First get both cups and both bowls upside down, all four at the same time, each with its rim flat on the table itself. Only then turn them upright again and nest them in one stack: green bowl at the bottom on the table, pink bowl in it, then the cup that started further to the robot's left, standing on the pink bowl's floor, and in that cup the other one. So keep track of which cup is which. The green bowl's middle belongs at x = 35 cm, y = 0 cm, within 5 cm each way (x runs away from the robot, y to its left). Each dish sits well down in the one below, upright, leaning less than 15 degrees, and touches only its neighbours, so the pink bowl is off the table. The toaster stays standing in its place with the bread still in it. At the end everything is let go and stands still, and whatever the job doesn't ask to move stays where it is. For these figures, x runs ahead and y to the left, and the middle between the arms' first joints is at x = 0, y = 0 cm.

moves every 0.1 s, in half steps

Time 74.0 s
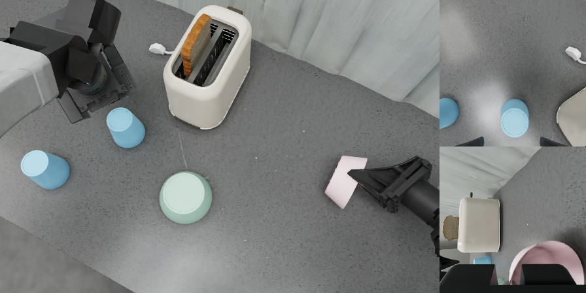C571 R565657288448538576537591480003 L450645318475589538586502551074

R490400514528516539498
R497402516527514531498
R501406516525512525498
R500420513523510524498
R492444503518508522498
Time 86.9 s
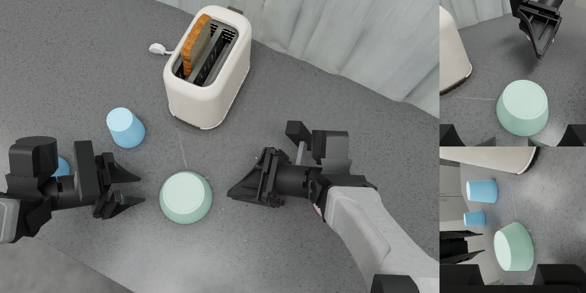C571 R509664279417550525550587494018 L465667281586546521526496404042

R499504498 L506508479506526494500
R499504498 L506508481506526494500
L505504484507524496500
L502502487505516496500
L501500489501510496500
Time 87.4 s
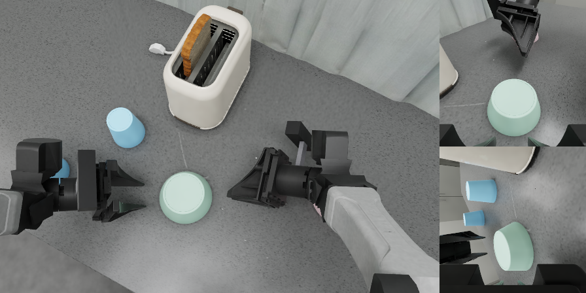C571 R509664279417550525550587494018 L466668279589543512514500401042

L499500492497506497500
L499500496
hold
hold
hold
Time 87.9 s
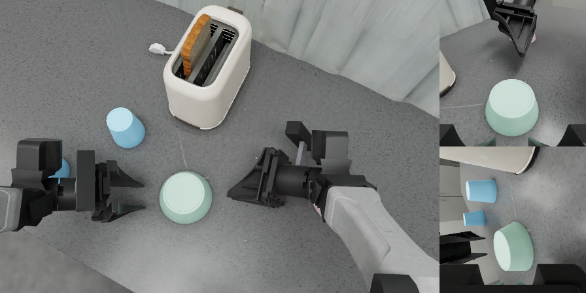C571 R509664279417550525550587494018 L466668279590542510512499401042

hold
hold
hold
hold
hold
